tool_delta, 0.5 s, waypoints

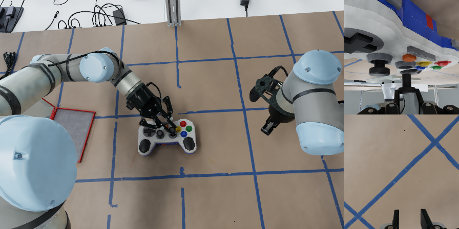R 262 701 272, 0 100 0, 68 0 73, 30. L -46 726 283, 66 44 -61, 68 -1 73, 22. Camera 823, -5 91 42, 100 6 0

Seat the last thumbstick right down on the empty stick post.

R500500499500500500499 L507499504501499499479
